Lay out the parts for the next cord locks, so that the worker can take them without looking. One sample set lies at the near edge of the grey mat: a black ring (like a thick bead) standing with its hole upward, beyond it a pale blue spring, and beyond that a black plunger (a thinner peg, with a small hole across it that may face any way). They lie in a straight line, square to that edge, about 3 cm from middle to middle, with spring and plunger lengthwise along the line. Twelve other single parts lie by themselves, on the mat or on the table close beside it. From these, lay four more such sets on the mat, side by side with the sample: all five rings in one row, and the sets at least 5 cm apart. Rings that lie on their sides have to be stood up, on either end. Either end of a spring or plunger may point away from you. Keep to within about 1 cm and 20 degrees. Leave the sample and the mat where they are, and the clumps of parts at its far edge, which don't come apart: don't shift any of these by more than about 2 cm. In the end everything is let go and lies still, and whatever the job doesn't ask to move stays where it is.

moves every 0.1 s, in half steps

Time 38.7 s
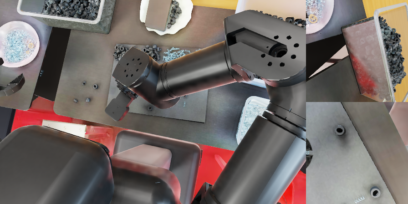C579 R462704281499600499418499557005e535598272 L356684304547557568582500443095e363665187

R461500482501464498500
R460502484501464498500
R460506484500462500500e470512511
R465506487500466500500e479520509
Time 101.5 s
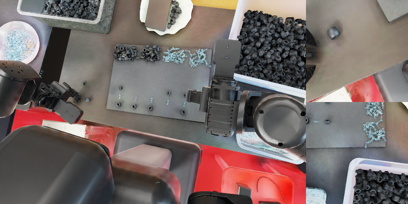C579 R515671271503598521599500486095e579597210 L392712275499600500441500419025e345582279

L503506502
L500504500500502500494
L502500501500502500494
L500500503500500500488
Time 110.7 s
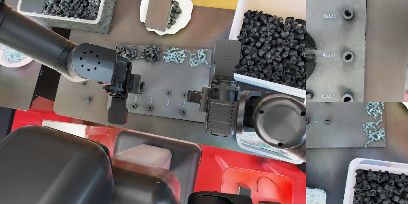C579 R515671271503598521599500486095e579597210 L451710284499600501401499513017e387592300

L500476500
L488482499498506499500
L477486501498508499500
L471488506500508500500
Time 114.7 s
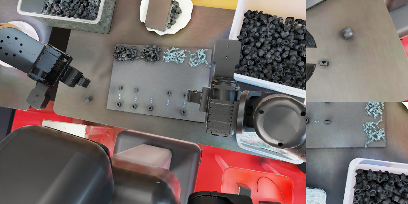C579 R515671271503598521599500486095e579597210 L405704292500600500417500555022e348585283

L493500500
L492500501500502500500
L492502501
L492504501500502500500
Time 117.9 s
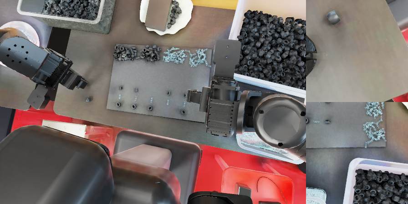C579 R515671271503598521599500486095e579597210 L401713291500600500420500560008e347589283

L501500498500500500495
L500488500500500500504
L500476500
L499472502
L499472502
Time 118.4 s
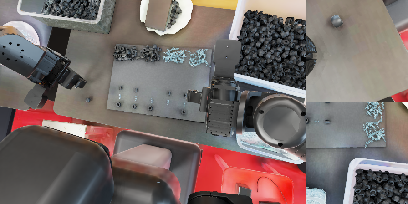C579 R515671271503598521599500486095e579597210 L401710291500600500420500560008e346587282

L500470500
L499472502
L499484502e489502492
L499494502e491508496
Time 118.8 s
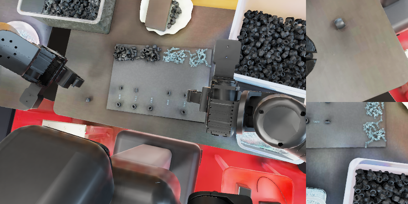C579 R515671271503598521599500486095e579597210 L401705291500600500420500560008e344585280

hold
hold
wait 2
L510500500500498500500
L522500496500494500500
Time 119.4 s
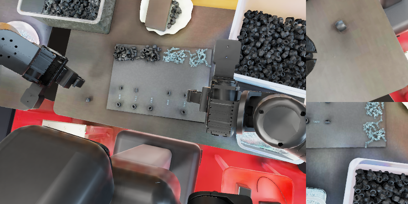C579 R515671271503598521599500486095e579597210 L402705291500600500419500559008e345586281

L530500496
L530500492500496500500
L525500493
L525500493500496500500
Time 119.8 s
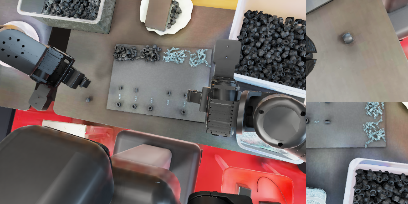C579 R515671271503598521599500486095e579597210 L408705290500600501417500556008e348586284

L528500495500494500500
L529500494500494500500
L530500492500496500500
L530500492498496499500
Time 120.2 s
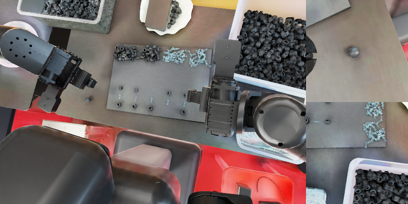C579 R515671271503598521599500486095e579597210 L413704290500600501414500552008e352586286

L530500492498494499500e515514513
L531502495500494500500e515514513
L522502496
L520500497500498500500
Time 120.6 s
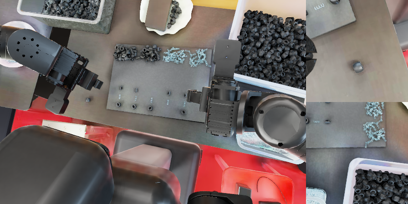C579 R515671271503598521599500486095e579597210 L418705289500600500413500549008e354588288

L524500497500494500500
L530500496500494500500
L531500495500496500500
L531500495500496500500
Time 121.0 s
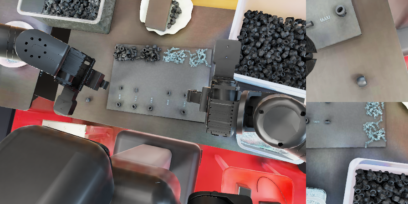C579 R515671271503598521599500486095e579597210 L423704288500600500411500545008e358588291

L531500495500494500500
L530500496500494500500
L520500497e507514507
L520500497500496500500e507514507
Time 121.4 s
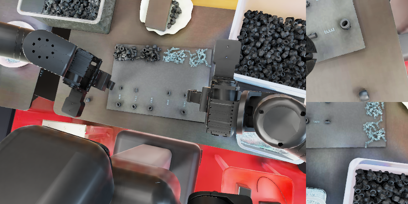C579 R515671271503598521599500486095e579597210 L429704287500600500409500541008e362590293

L525502496500494500500
L530500496500494500500
L530500496500494500500
L531500497500494500500
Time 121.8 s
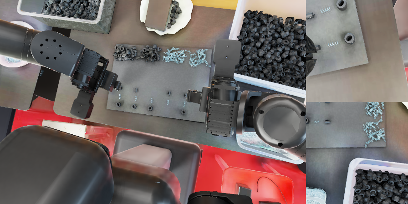C579 R515671271503598521599500486095e579597210 L434704286500600500407500537008e366591295

L531500495500496500500
L530500496501496498500
L520500497
L520502497500496500500
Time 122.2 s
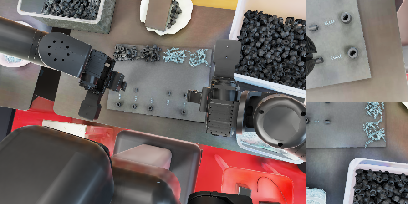C579 R515671271503598521599500486095e579597210 L439704285500600500406500534008e370593297

L525502496499494502500
L531500497500494500500e519520508
L531500497503494500500e516520509
L532500493500494500500
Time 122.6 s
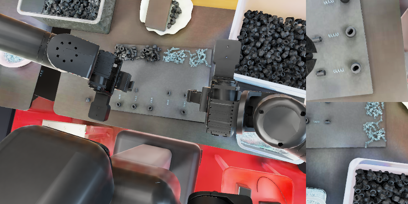C579 R515671271503598521599500486095e579597210 L445705285500600500404500530008e374595298

L530500492500494500500
L531500497500494500500
L520500497
L521500498501496498500
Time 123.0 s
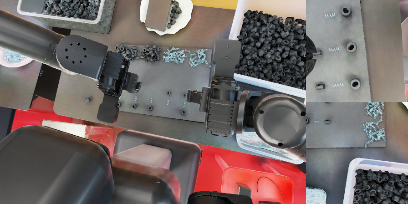C579 R515671271503598521599500486095e579597210 L450704284500600500404500527008e378597299

L524500497500494500500
L529500494500494500500
L531502497
L531502495500496500500
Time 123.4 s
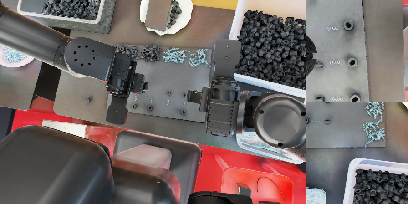C579 R515671271503598521599500486095e579597210 L455705283500600500403500522008e383599300

L527500497500494500500e517520504
L525500496500494500500e513520502
L524502497
L520504497500496500500
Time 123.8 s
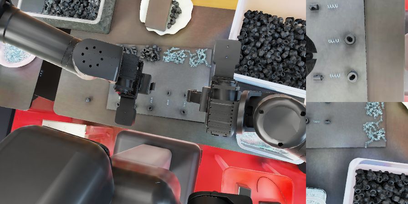C579 R515671271503598521599500486095e579597210 L460705282500600500402500519008e387601301

L516508499
L514510498500496500500
L513510499
L511508498500496500500
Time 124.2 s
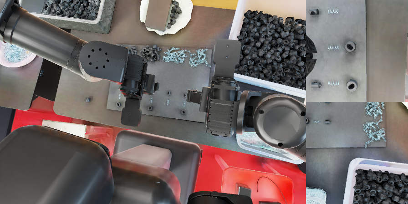C579 R515671271503598521599500486095e579597210 L463707282499600500401499516008e389603301

L511506498
L510506497e500520500
L508506499501498498500e497520500
L508506499
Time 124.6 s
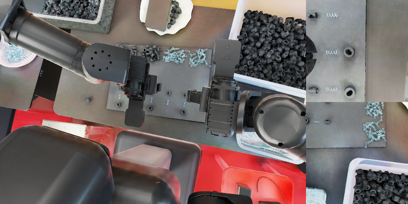C579 R515671271503598521599500486095e579597210 L464708282499600500401499515008e390606301

L507504500
L510504500500498500500
L507506500
L503508500
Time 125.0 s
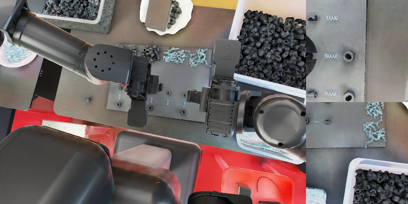C579 R515671271503598521599500486095e579597210 L465709282499600500401499513008e391607301

L500510500e493518500
L502510501e493520500
L500508500
L502506501
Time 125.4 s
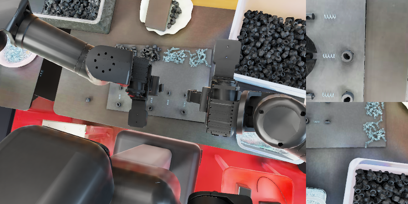C579 R515671271503598521599500486095e579597210 L465710281499600500401499513008e390610301

L500506503
L502506501501500498514
L500504500501500498511
L500502500500500500508
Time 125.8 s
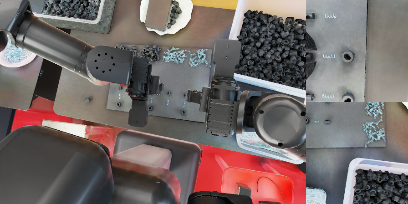C579 R515671271503598521599500486095e579597210 L465711282500600500401500513016e390611301

hold
hold
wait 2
L498488499
L498476499
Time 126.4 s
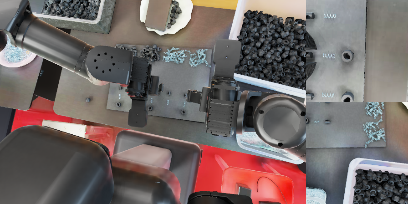C579 R515671271503598521599500486095e579597210 L465710282499600500401499513017e390610301

L497468500
L499480502
L487488501503500500513
L475492497503500500513
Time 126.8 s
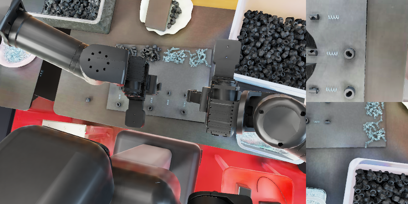C579 R515671271503598521599500486095e579597210 L463706281500600501401500513023e388608301

L470492498503500500510e465502497
L470492498e466504496
L472492495503498500500
L472492495
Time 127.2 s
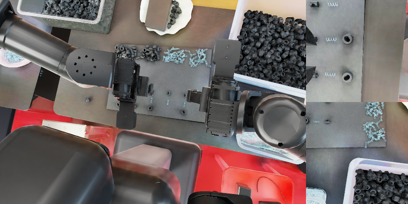C579 R515671271503598521599500486095e579597210 L458705281500600503401500512030e382608301

L469492495
L480496501
L481498499503500500500
L475498497
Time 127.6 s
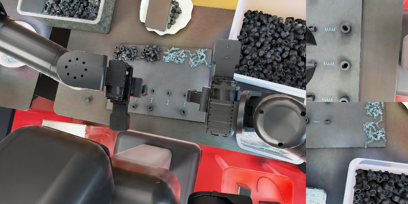C579 R515671271503598521599500486095e579597210 L453704280500600504401500512030e377607300

L469498495503500500500
L470498498
L469498495503500500500
L470498498
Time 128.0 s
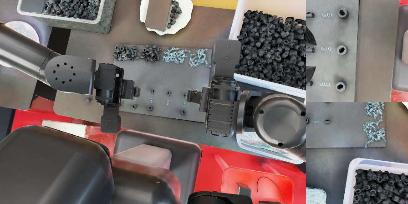C579 R515671271503598521599500486095e579597210 L448704280500600505401500512030e372606299

L471500496503498500500e466506489
L475500497e470508491
L473500493
L471498496503500500500
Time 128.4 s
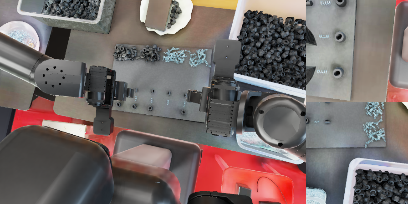C579 R515671271503598521599500486095e579597210 L442704279501600506401500511030e366606297

L470498498
L470500494
L471498496503500500500
L471498496
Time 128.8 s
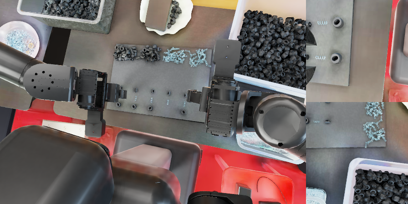C579 R515671271503598521599500486095e579597210 L436704279501600509401500510030e360605294

L469498495503498500500
L473498496
L473500496
L472500498502500501500e466510479
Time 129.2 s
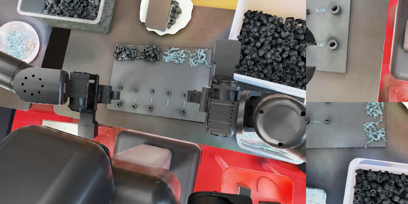C579 R515671271503598521599500486095e579597210 L430704278501599510400500510030e354605291

L471498496504500501500e463512476
L471498492
L469500493
L470498498503498500500
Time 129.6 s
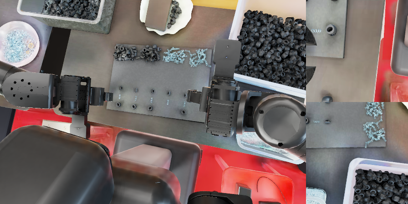C579 R515671271503598521599500486095e579597210 L424704278501599512400500509030e347606286

L471498496
L475498494
L475498497503500500500
L474498499
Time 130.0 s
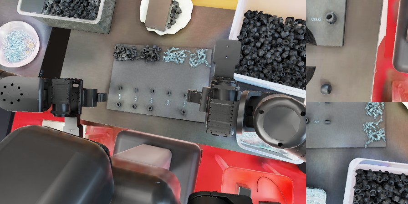C579 R515671271503598521599500486095e579597210 L419704277501599514400500509030e340606280

L472500495e465514463
L475500497502498501500e467514464
L481500496
L483498496
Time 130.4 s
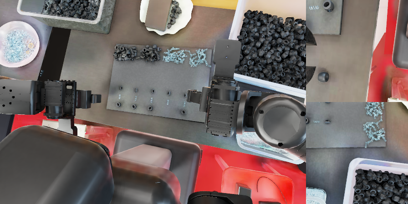C579 R515671271503598521599500486095e579597210 L414704276501599514400500508030e334608274

L482498497503500500500
L484498498
L485500497
L488498499
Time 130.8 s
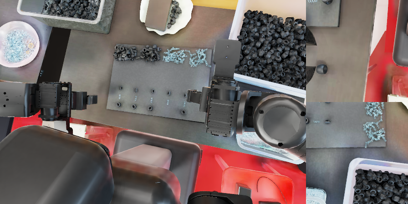C579 R515671271503598521599500486095e579597210 L411704276501599515400500508030e331609270

L490498500
L490498500
L493498500e488510479
L493500500503500500500e489510480
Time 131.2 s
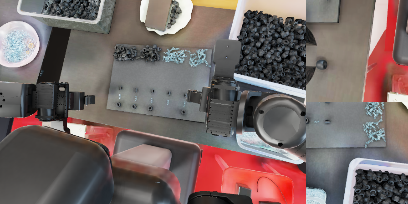C579 R515671271503598521599500486095e579597210 L409703276501599515400499508030e329610266

L493502500
L492504497
L493502500
L493502500
